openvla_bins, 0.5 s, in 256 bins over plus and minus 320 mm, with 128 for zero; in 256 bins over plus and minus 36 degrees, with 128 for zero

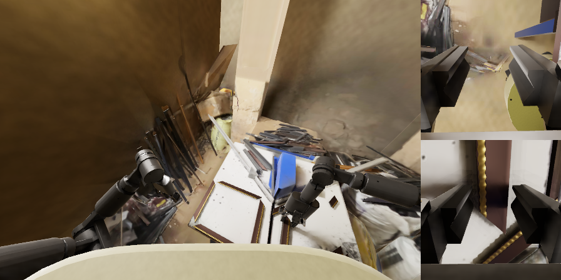R 382 399 672, -1 80 60, -87 -30 39, 36. L -197 295 698, 6 70 71, 91 26 -33, 38. Base. Camera 840, 1 -80 -60

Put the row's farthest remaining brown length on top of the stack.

127 121 122 128 127 127 126 128 128 128 128 128 128 127 128 128 128
